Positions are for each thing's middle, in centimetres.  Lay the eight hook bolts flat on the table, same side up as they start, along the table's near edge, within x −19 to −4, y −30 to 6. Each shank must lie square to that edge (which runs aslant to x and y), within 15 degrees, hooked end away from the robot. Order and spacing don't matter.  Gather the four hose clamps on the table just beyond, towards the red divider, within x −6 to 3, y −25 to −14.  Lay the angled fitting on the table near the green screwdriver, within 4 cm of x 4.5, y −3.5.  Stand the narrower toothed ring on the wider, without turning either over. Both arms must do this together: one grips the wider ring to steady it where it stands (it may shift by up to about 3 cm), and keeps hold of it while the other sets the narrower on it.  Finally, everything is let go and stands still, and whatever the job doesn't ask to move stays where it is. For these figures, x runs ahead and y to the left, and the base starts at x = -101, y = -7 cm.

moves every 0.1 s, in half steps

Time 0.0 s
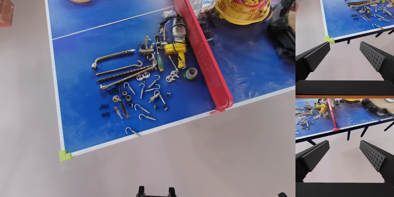C576 R605608207501567574600499499072e608565068 L408626186500571571600498502072e402568050 E500548

R498500500e500500500
R494510494498502502500e498500496
R490514488496504506500e496502496
R484518482494506510500e494502494
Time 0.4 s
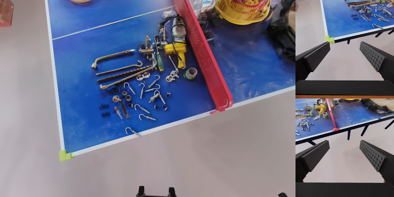C576 R604608206501568573600503496072e608565068 L408627186500571571600498502072e402568050 E500548

R478524478492510514500e492502492
R476528474490512514500e490502492
R472530468490514516500e488502490
R468534464488518520500e488504488
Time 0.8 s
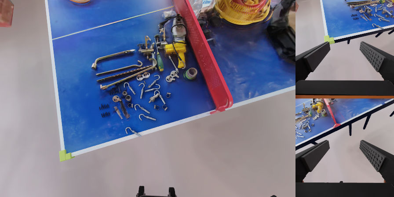C576 R600612201500572570598514486072e606566067 L408627186500571571600498502072e402568050 E500548

R466536460486520520500e488504488
R464536458486522520500e486504488
R462538452484524522500e484504486
R460538448484526524500e484504484
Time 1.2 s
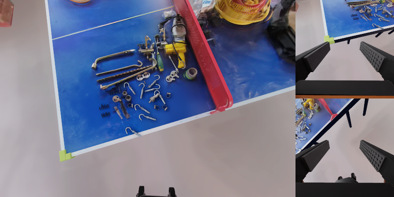C576 R593620193498579561590529466072e603566066 L408627186500571571600498502072e402568050 E500548

R460540444482528524500e482504484
R460540442482530522500e482504484
R458536440482532522500e482504484
R460534436480534522500e480502484
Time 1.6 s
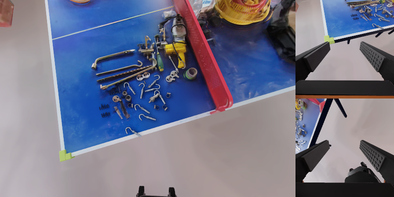C576 R584628179496587550568539438072e599567062 L408627186500571571600498502072e402568050 E500548

R460534432480536520500e480502484
R460532432480538518500e480502484
R462530432480538518500e480502484
R462528430480538516500e480502484
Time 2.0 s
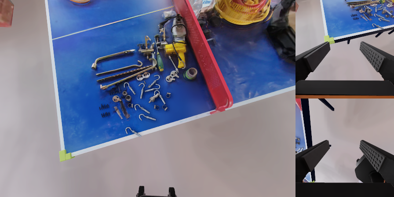C576 R576634165496593538540536416072e595568059 L408627186500571571600498502072e402568050 E500548

R464524432480540514500e480500484
R464522432480540512500e480500486
R466520430480538510500e480500484
R470516434482538508500e482500482
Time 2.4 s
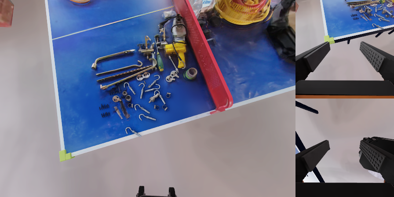C576 R569638151497597525507525403072e591568057 L408627186500571571600498502072e402568050 E500548

R472514436484538508500e482500482
R474512438484536506500e484500482
R474510438484536504500e482500486
R476508444486534502500e484498486
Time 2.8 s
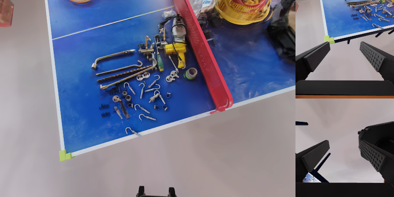C576 R564640138498599514477513404072e587568054 L408627186500571571600498502072e402568050 E500548

R480506446486532502500e486498486
R482504450488528502500e486498486
R482504454490526500500e488498488
R484504460490524498500e490498490
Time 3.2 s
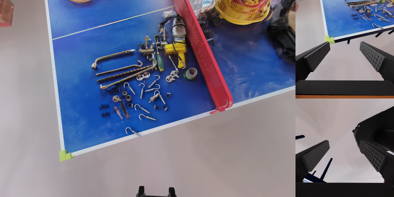C576 R560641128499600506455505411072e585568051 L408627186500571571600498502072e402568050 E500548

R488502466492520498500e490498492
R490502470494516500500e492498490
R490502476494512500500e494498492
R492502482496508500500e494498496
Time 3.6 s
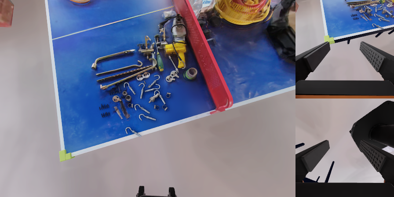C576 R558640123500600501444501417072e583567050 L408627186500571571600498502072e402568050 E500548

R496502488e496500494
R498502494e498500498
R498502496
R498502498
R498502496
R498502496
hold
B505501502
B510501503
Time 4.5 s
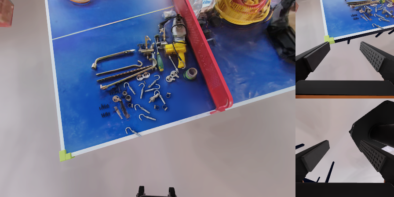C576 R558641122500600501444500417072e583567050 L408627186500571571600498502072e402568050 E500548

B515501504
B518502504
B520502505
B520502505
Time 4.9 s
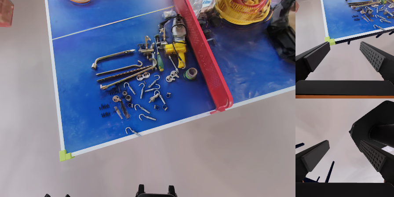C576 R557641127500600501444500417072e583567055 L407627189500571571600498503072e402568053 E500548

B520502505
B520503505
B520503505
B520503505
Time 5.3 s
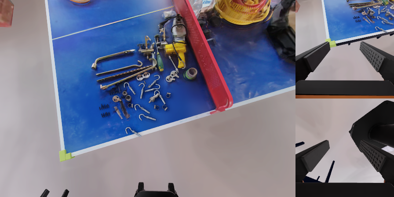C576 R556641132500600501445500416072e583567060 L405627193499571570600498504072e402568057 E500548

B520503505
B520503505
B520502505
B520502505
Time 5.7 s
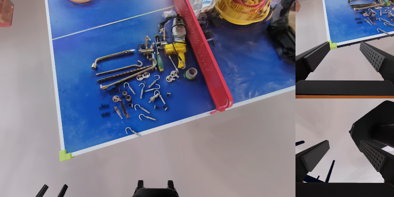C576 R555641138500600501446500416072e582567066 L403627197498571570600498505072e401568061 E500548

B520502505
B520503505
B520503505
B520503505
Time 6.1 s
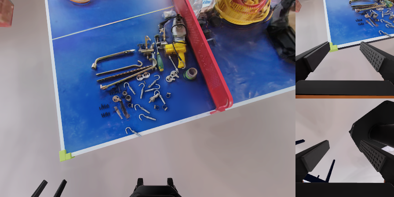C576 R553641143500600501447500415072e582567072 L401627201497571570600498506072e401568065 E500548

B520503505
B520503505
B521503505
B521502505
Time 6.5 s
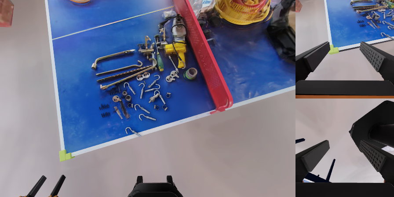C576 R552641148500600501448500415072e581567077 L400627205497571570600498507072e400568069 E500548

B521502505
B520502505
B520503505
B520503505
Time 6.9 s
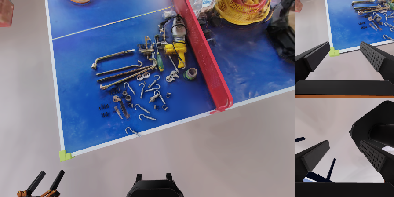C576 R551641154500600501449500414072e580567084 L398627209496571570600498508072e400568073 E500548

B520503505
B520503505
B520502505
B520502505
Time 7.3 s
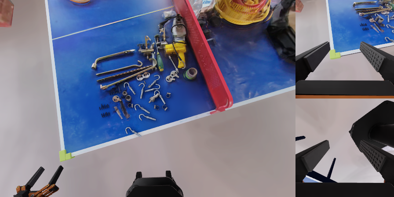C576 R549641159500600501449500414072e580567089 L396627213495571570600498509072e399568077 E500548

B520502505
B520503505
B520503505
B520503505
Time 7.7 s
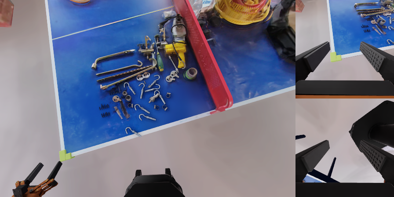C576 R548641165500600501450500413072e579567095 L394627217495571570599498510072e399568081 E500548

B521503505
B521502505
B521502506
B520502505
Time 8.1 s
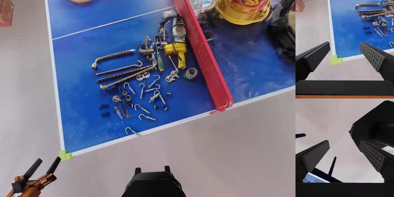C576 R546641171500600501451500413072e578567101 L392627221494571570599498511072e398568085 E500548

B520503505
B520503505
B520503505
B520503505
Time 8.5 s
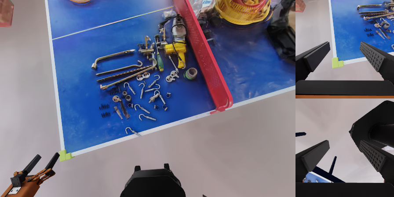C576 R545641176500600501452500412072e577567107 L389627225493571570599498512072e397568089 E500548

B520503505
B520502505
B520502505
B521502505
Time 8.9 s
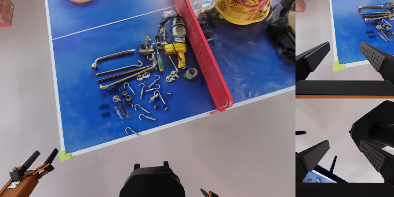C576 R543641181500600501453500412072e576567111 L388627228493571570599498513072e397568092 E500548

B521503505
B521503505
B520503505
B520502505
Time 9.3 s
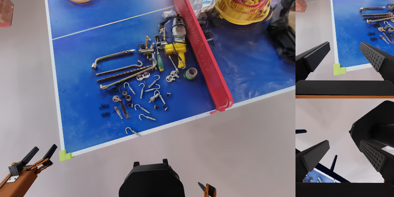C576 R541641186500600501454500411072e575567117 L385627232492571570599498514072e396568096 E500548

B520502506
B520502505
B520503505
B520503505
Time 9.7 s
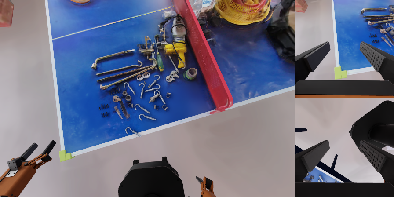C576 R540641192500600501455500411072e574567124 L383627236491571570599498515072e395568101 E500548

B520503505
B520502505
B521502505
B521502505
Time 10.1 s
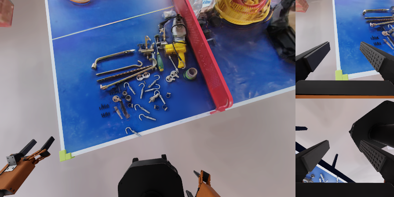C576 R538641198500600501456500410072e573567129 L381627240490571570599498516072e394568104 E500548

B521503505
B521503505
B520503505
B520502506
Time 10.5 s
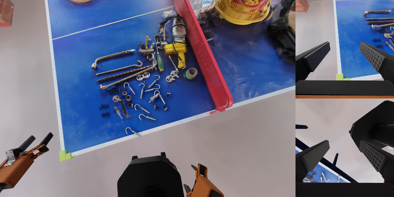C576 R536641203500600501457500410072e572567135 L378627244490571570599498517072e393568108 E500548

B520502506
B520502505
B520502505
B520503505
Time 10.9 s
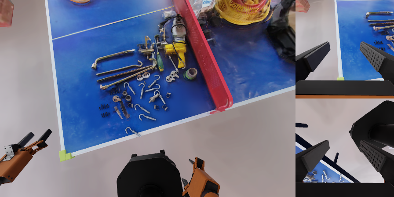C576 R534641208500600500458500409072e571567141 L376627247489571570598498518072e392568112 E500548

B520503505
B520503505
B520502505
B521502505
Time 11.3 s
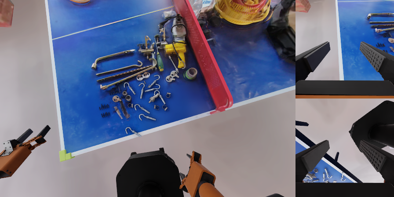C576 R532641213500600500458500409072e569567146 L374627250488571570598498519072e391568115 E500548

B521502505
B521503505
B520503505
B520503505
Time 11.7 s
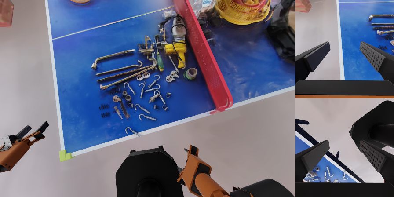C576 R530641218500600500459500409072e568567152 L371627254488571569598498520072e390568119 E500548

B520502505
B520502505
B520502505
B520502505
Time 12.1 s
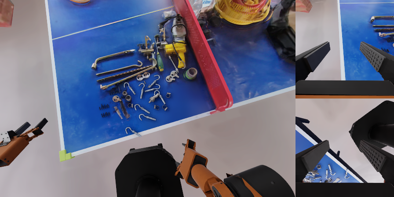C576 R528641224500600500460500408072e567567158 L369627258487571569598498521072e389568124 E500548

B520502505
B521503505
B521503505
B521503505
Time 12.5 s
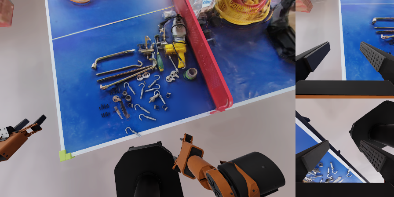C576 R526641229500600500461500408072e565567163 L366627262486571569598498522072e388568128 E500548

B520502505
B520502505
B520502505
B520502505
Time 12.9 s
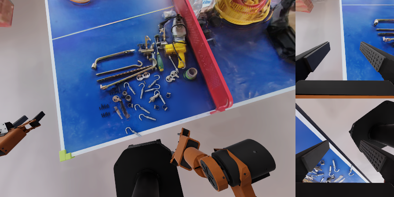C576 R524641235500600500462500407072e564567169 L364627266485571569597498523072e387568131 E500548

B520503505
B520503505
B521503505
B521502505
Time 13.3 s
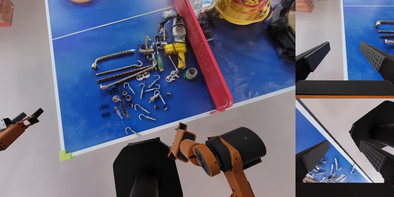C576 R521641240500600500463500407072e562567175 L361627269485571569597498524072e386568135 E500548

B521502505
B520502505
B520502505
B520502505
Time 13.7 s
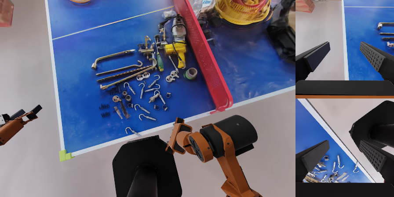C576 R519641245500600500464500407072e560567180 L359627273484571569597498525072e385568139 E500548

B520502505
B521503505
B521503505
B521503505
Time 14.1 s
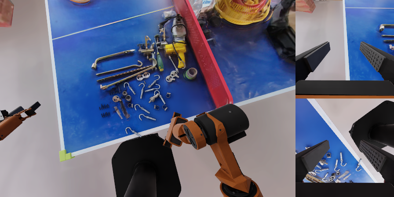C576 R517641249500600500465500406072e559567185 L357627276483571569597498526072e383568142 E500548

B520502505
B520502505
B520502505
B520502506
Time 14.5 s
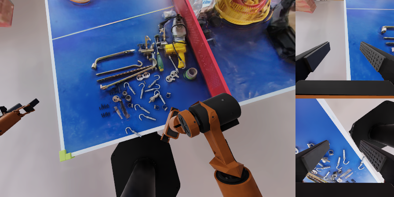C576 R514641255500600500466500406072e557567191 L354627280483571568596498527072e382568147 E500548

B520502505
B520502505
B521502505
B521503505
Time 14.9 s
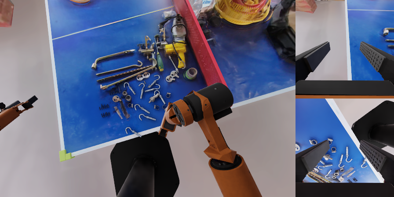C576 R512641260500600500467500406072e555567197 L351627283482571568596498528072e381568150 E500548

B521503505
B521503505
B520502505
B520502505
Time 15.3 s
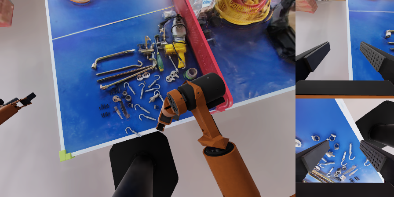C576 R509641265500600500468500405072e553567203 L348627287481571568596498529072e379568154 E500548

B520502505
B520502505
B520502505
B521502505
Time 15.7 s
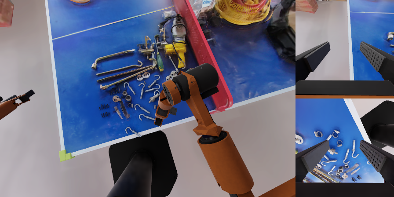C576 R507641270500600500469500405072e552567208 L346627290481571568595498530072e378568158 E500548

B521502505
B521502505
B520503505
B520503505
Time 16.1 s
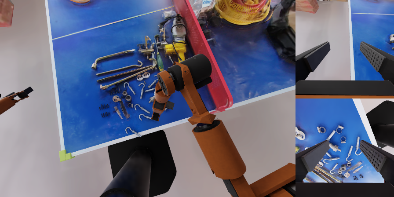C576 R504641275500600500470500405072e550567213 L343627293480571568595498531072e377568161 E500548

B515502504
B510501503
B506501502
hold
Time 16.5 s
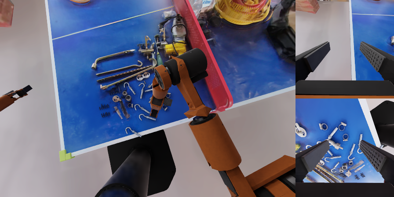C576 R503641278500600500470500404072e549567216 L341627295479571567595498531072e376568164 E500548

hold
hold
hold
R501518498501498498467
R501530498501496498467
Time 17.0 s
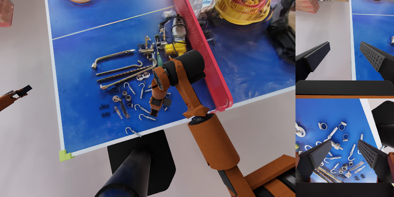C576 R503643278500600501471501404054e549567216 L341627295479571567595498531072e376568164 E500548

R501530496498496499476
R501524496
R501518498500496500500
R501514498
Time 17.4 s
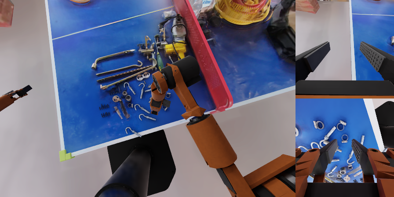C576 R502648277500600500474500403037e549567216 L341627295479571567595498531072e376568164 E500548

R502512499
R502510499
R501510498500498500500
R500510500
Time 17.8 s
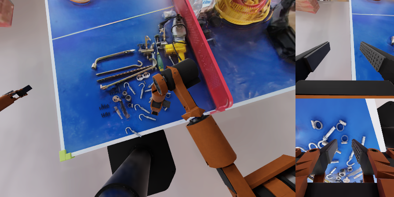C576 R503650277500600500475500403037e549568216 L341627295479571567595498531072e376568164 E500548

R500510500
R501506498
hold
hold
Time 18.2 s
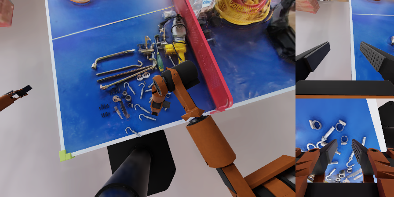C576 R503651277500600500475500403037e550568216 L341627295479571567595498531072e376568164 E500548

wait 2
R504514501500496500500
R506528502
R504534501
R500536500
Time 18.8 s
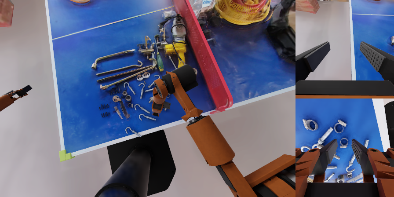C576 R504658277500600500477500403037e550568216 L341627295479571567595498531072e376568164 E500548

R500524500
R500508500
R498502499500498500495
R500500500500498500495
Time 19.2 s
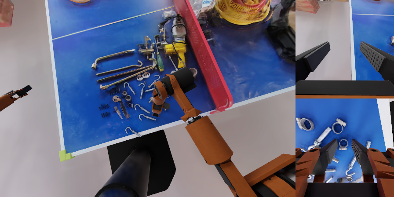C576 R504660276500600500477500403035e551568217 L341627295479571567595498531072e376568164 E500548

R500500500500500500495
R500500500500500500495
R499498502500500500495
R499500502500500500495
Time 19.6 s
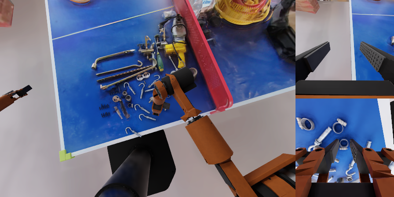C576 R504660277500600500477500403028e551568217 L341627295479571567595498531072e376568164 E500548

R500500500500500500495
R500500500500500500495
R500500500500500500495
R500498500500500500495
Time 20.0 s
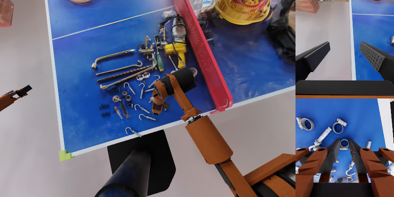C576 R504660277500600500477500403024e551568217 L341627295479571567595498531072e376568164 E500548

R500498500500500500495
R500500500500500500495
R500494500500500500507
R500488500
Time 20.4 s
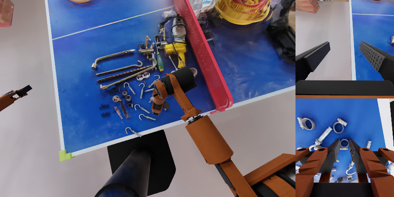C576 R503659277500600500477500403023e551568217 L341627295479571567595498531072e376568164 E500548

R500460500
R500434500
R500460500
R500490500
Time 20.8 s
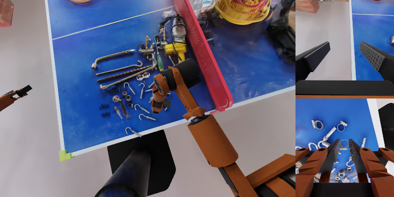C576 R503650278500600500477500403023e551568217 L341627295479571567595498531072e376568164 E500548

hold
hold
R527504515500508500500e513500506
R596514555498532499500e542502526
R671516596497556497500e573502549
